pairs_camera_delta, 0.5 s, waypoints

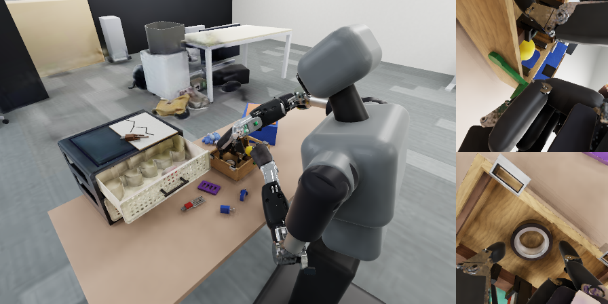R 9 40 1023, 0 81 59, -100 -3 5, 62, tips 23 2 163, 10 77 151, -2 34 79, -16 33 80, -26 24 71. L 143 -8 992, -4 -27 96, -39 -88 -26, 0, tips -24 39 155, -10 47 144, 2 34 81, 17 33 81, 27 23 72. Camera 679, 0 -81 -59

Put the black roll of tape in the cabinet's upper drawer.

R: position x=+0 y=+8 z=+6 rotation rx=+0.0 ry=-0.1 rz=-0.1 grip=+7 thumb thumb_x=+0 thumb_y=+1 thumb_z=+0 index index_x=+0 index_y=-1 index_z=+0 | L: position x=+0 y=+0 z=+0 thumb thumb_x=+0 thumb_y=+0 thumb_z=+0 index index_x=+0 index_y=+0 index_z=+0
